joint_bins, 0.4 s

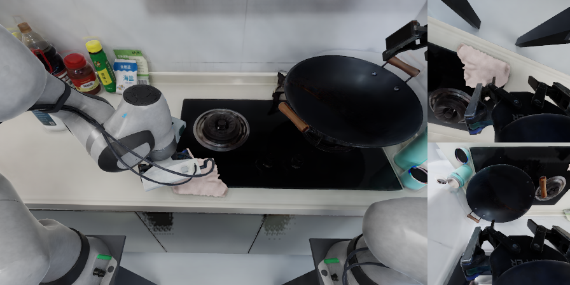R joints -1 -62 -7 -159 -4 126 -6, 356 -406 388, 49 1 -87, -1 100 0, 88. L joints -42 -12 -1 -171 2 159 -67, 230 144 51, 1 1 -100, -38 93 0, 88. Camera -104 -1 692, 59 2 -80, 2 -100 -1

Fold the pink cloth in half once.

128 128 128 128 128 128 128 255 127 128 129 128 129 128 127 255
